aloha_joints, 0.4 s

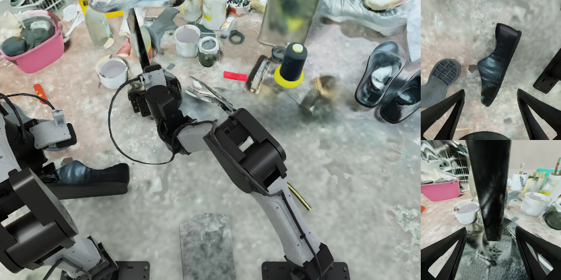R joints 44 135 82 38 20 5, 495 160 86, 90 37 -24, 38 -92 0, 84. L joints 36 87 77 -81 12 98, 222 351 157, 9 -18 -98, -88 -47 1, 89. Camera -118 -1 881, 48 -1 -88, 0 -100 1
[0.628, 1.521, 1.336, -1.419, 0.201, 1.712, 0.91, 0.761, 2.360, 1.439, 0.659, 0.355, 0.085, 0.86]

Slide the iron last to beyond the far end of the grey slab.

[0.628, 1.521, 1.336, -1.419, 0.201, 1.712, 0.92, 0.752, 2.365, 1.479, 0.644, 0.341, 0.081, 0.87]
